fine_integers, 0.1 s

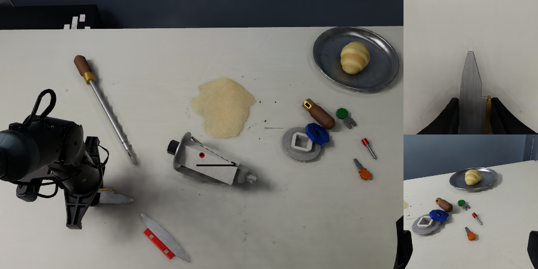R 176 -304 173, 96 -8 -28, -12 -98 -14, 100. L 294 224 12, 0 0 -100, 100 -6 0, 28. Camera 66 22 640, 49 -1 -87, -1 -100 0
17551,-30407,17269,-24702,2729,-18599,9980,29432,22386,1184,-22839,-21528,-55,2785

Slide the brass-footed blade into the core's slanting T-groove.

17639,-29732,17462,-25123,1414,-18445,5954,29323,22099,2465,-22807,-21662,59,0
